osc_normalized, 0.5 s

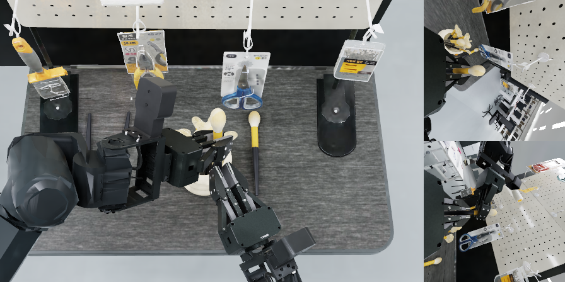R 451 -10 250, 87 47 15, 49 -82 -30, 13. L 492 -3 287, 50 -68 -55, -56 -73 39, 13. Camera 132 -9 1143, 39 2 -92, 5 -100 0

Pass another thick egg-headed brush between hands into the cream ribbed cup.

[-0.099, -0.249, -0.150, -0.101, 0.174, -0.050, 0.54, 0.067, 0.047, -0.004, 0.057, -0.195, 0.137, 1.00]
